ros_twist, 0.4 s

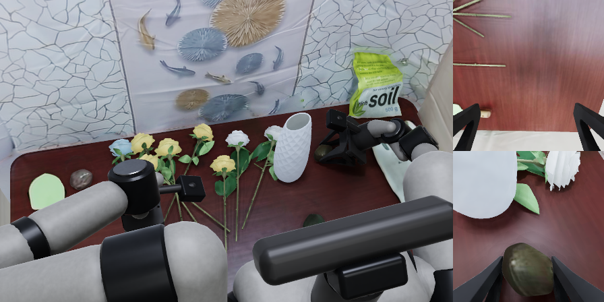R 476 -263 19, 25 69 -68, 94 -35 -1, 44. L 302 181 224, -1 1 -100, -100 2 1, 89. Camera -166 165 1138, 53 -15 -83, -28 -96 0

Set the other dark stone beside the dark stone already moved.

right_twist: {linear: {x: -0.011, y: -0.034, z: 0.014}, angular: {x: 0.01, y: 0.00, z: 0.01}}
right_gripper: {position: 0.039}
left_twist: {linear: {x: 0.000, y: 0.000, z: 0.000}, angular: {x: 0.00, y: 0.00, z: 0.00}}
left_gripper: {position: 0.089}
